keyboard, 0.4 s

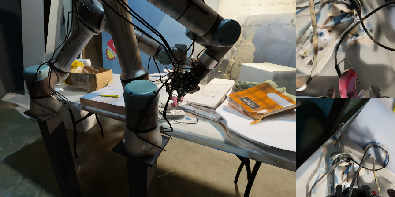R 169 276 733, -46 85 25, -16 -35 92, 30. L 160 381 879, -8 99 -11, -77 0 64, 52. Camera 437, 0 39 92, 100 0 0

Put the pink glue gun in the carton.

R> r13 x30 L> d1 f14 w2 x3
